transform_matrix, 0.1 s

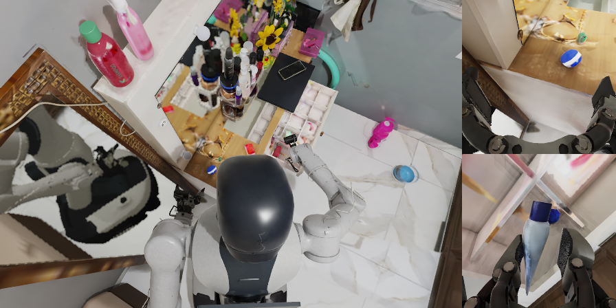R 425 -357 94, 20 -23 -95, 25 -93 28, 42. L 253 239 224, 96 -15 -25, -15 -99 0, 121. Camera 29 34 1449, 30 0 -95, -3 -100 -1
right matrix: 0.945 0.253 0.205 0.425 0.298 -0.927 -0.230 -0.357 0.132 0.278 -0.951 0.094; gripper: 0.042
left matrix: 0.248 -0.154 0.956 0.253 -0.037 -0.988 -0.150 0.239 0.968 0.002 -0.251 0.224; gripper: 0.121

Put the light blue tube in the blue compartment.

right matrix: 0.943 0.260 0.207 0.425 0.305 -0.925 -0.227 -0.354 0.132 0.277 -0.952 0.073; gripper: 0.000
